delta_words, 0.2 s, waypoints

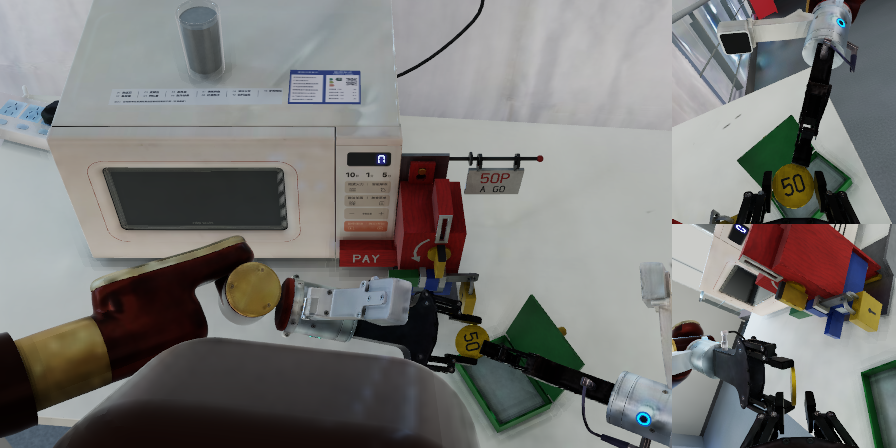R 186 809 466, -80 27 54, 48 83 29, 20. L 155 806 480, 95 31 -2, -15 41 -90, 41. Camera 939, 0 78 63, 100 0 0

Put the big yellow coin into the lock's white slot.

R left 5 down 2 away 5 tipaway 0 close 1 L tipaway 0 close 7
